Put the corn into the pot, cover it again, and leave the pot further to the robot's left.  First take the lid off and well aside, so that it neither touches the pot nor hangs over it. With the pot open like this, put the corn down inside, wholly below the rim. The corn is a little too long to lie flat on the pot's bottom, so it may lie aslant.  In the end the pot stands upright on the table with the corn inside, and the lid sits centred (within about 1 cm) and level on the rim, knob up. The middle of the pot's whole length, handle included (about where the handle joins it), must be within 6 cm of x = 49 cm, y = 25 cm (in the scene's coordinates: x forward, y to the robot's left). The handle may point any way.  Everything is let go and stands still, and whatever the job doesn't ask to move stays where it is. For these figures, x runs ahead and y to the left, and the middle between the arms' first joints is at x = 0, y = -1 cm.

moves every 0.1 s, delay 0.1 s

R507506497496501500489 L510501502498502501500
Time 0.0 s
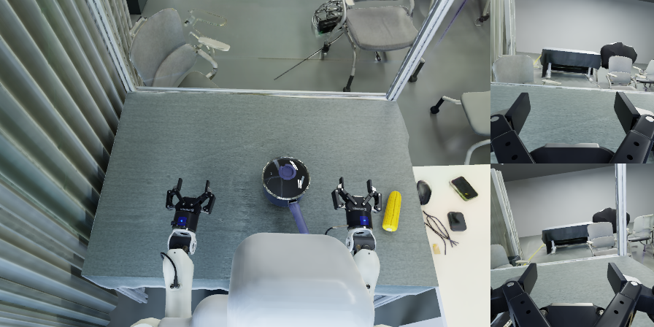C561 R584756373503490600599514499089e569757254 L457759375515491598402511516089e453759254

R514512494493502500489 L519502503495505503500
R530523488486505500493 L541501507491510506500e490499508
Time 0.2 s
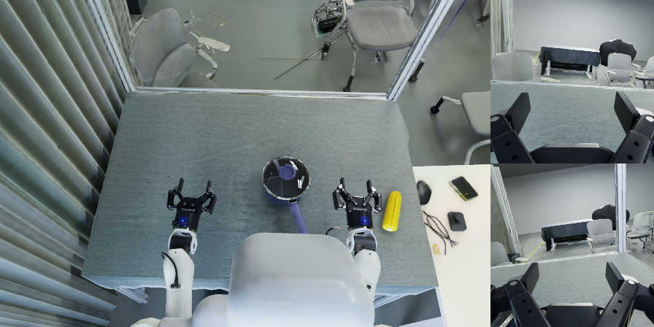C561 R585757373503494600599514498082e569757253 L460760375517494598402510517089e452759254

R542533483479508500500 L557501510488513508500e488498516
R549537479476509499500e523496490 L566501511486515510500
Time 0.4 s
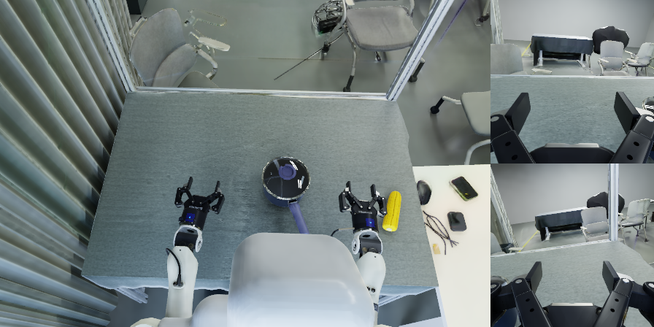C561 R590761371505503600599515494078e570757252 L466761376522500598403509521089e452758255

R550538479476508499500e526495495 L568500512486516510500
R550538479476508499500 L569499513486516509500e502492541
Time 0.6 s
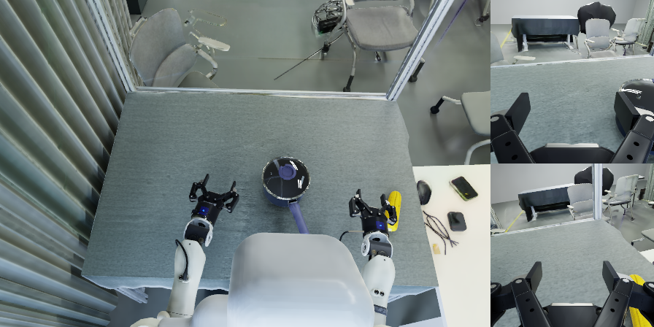C561 R602772366513525596598513483078e576756250 L483763377534517593406503534089e451758261

R550539479476509499500 L570500513485516509500e503488547
R543531483479507499500 L568500513486516511500
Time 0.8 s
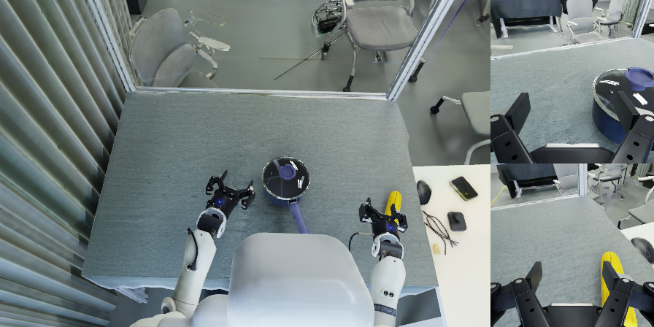C561 R612781361519542589597509475078e580755250 L498765379543530585410502544089e453756269

R538525487483506500500 L569498514486516510500
R526516492489504500500 L561498512488514508500
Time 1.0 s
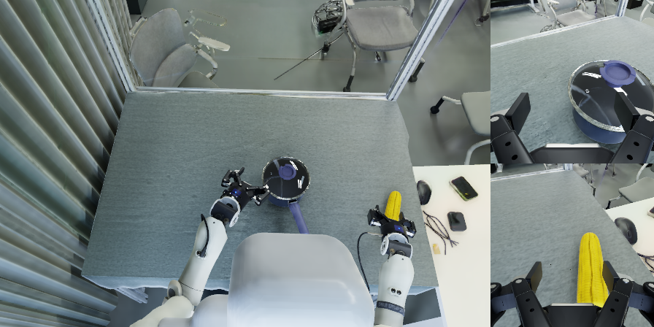C561 R620787357522555580595505470078e584753251 L511766380549543576416500554089e457752279

R516509495493503500500 L551496510490512506500e512472545
R507504498497502500500 L534498507493508504500e502477535
